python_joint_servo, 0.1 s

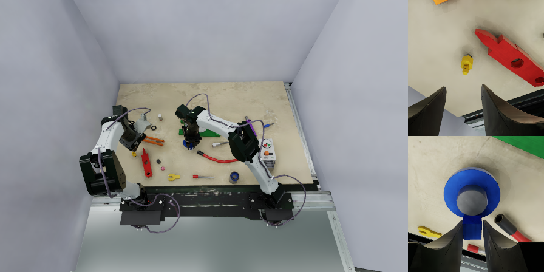R joints 49 137 118 -61 -8 36, 280 81 46, -1 22 -97, 23 -95 -22, 22. L joints 11 85 60 -56 4 50, 255 371 97, 17 -3 -98, -63 -78 -9, 45. Camera -163 8 966, 48 0 -88, -1 -100 -1
right.servo_j([0.858, 2.390, 2.055, -1.073, -0.145, 0.623])
right.gripper.move(0.022)
left.servo_j([0.197, 1.478, 1.048, -0.969, 0.070, 0.875])
left.gripper.move(0.045)

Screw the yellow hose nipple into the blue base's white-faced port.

right.servo_j([0.810, 2.321, 2.061, -1.136, -0.251, 0.809])
right.gripper.move(0.009)
left.servo_j([0.182, 1.544, 1.035, -0.964, 0.002, 0.948])
